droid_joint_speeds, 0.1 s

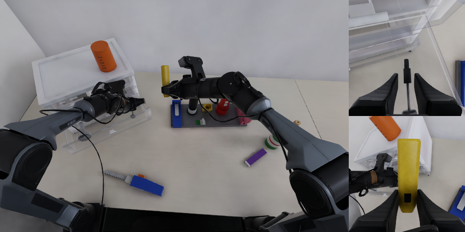R joints 22 100 -83 56 38 -32, 378 41 275, 37 78 -51, 58 -62 -52, 26. L joints -18 100 -59 14 24 -40, 411 211 113, 52 -3 -85, 21 -96 17, 24. Camera 3 -2 709, 53 3 -85, 7 -100 1

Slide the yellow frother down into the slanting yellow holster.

[0.00, 0.00, 0.00, 0.00, 0.00, 0.00, 1.00, -0.06, -0.32, -0.01, -0.08, 0.33, 0.05, 0.76]
